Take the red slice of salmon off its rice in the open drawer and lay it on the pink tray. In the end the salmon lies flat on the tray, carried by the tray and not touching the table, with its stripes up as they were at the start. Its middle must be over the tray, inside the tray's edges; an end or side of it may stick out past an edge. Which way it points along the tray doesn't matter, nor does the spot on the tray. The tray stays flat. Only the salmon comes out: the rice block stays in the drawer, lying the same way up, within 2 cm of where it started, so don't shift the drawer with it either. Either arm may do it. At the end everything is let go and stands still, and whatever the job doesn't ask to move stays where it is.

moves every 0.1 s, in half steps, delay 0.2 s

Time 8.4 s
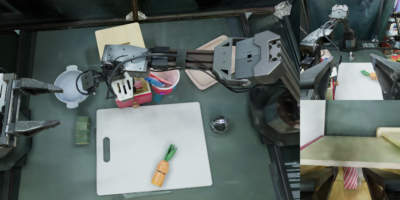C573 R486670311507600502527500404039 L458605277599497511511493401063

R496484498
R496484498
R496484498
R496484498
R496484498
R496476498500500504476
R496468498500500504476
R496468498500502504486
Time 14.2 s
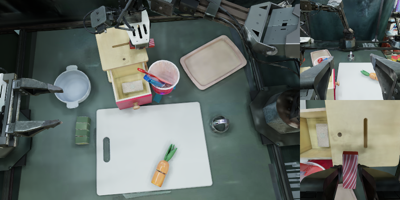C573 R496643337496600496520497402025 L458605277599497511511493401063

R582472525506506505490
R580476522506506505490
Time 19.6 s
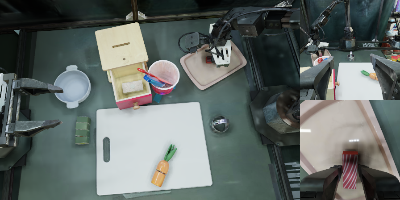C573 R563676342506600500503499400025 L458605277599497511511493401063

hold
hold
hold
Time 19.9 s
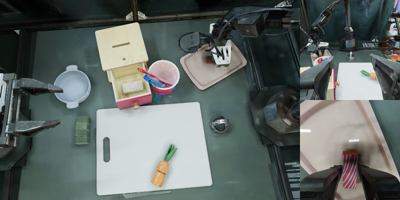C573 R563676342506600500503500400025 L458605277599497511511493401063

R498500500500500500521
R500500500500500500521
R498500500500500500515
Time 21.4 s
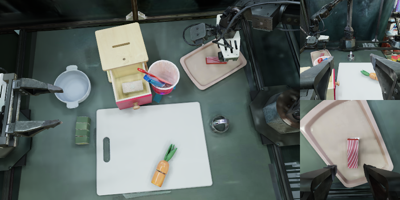C573 R565661340507600499503499400044 L458605277599497511511493401063

R503456494
R496478500
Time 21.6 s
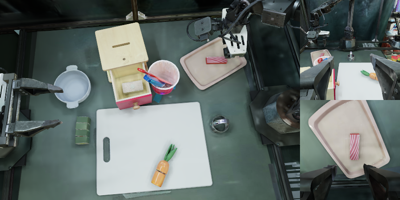C573 R566654339507600499503499400044 L458605277599497511511493401063

R492492503
R492494503
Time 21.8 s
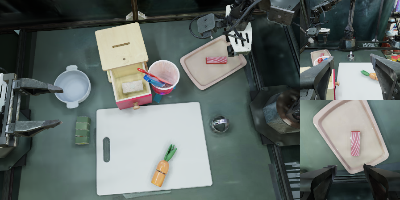C573 R567651338507600499503499400044 L458605277599497511511493401063

R492494503
R492494503
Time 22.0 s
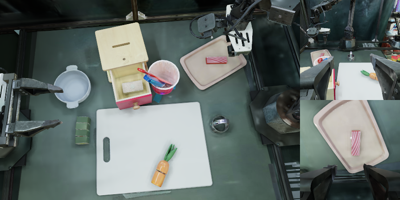C573 R567651338507600499503499400044 L458605277599497511511493401063

R492494503
R492496503
R492496503
R492496503
R492496503
R492496503
R494496503
R494496503
R494496503
R494496503
R494498501
R494498501
R494498501
R494498503
R494498501
R494498501
R494498501
R494498501
R494498501
R496498502
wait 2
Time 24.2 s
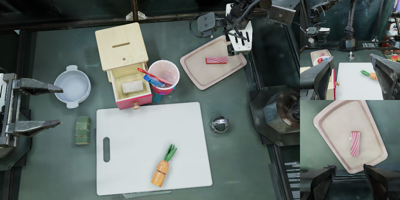C573 R567650338506600500503499400044 L458605277599497511511493401063

hold
hold
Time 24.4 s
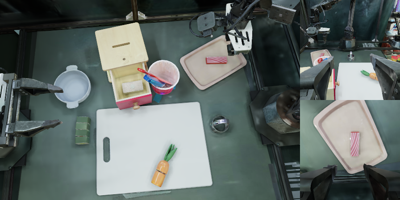C573 R566650338506600500503500400044 L458605277599497511511493401063

hold
hold
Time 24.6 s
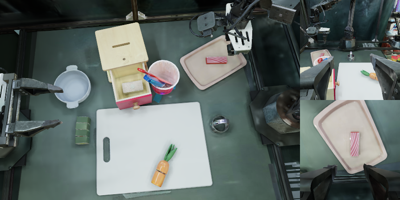C573 R566650338506600500503500400044 L458605277599497511511493401063

hold
hold
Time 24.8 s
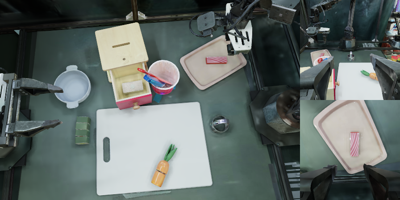C573 R566650338506600500503500400044 L458605277599497511511493401063

hold
hold
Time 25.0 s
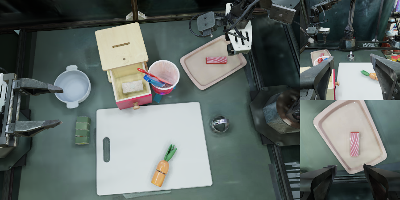C573 R566650338506600500503500400044 L458605277599497511511493401063

done
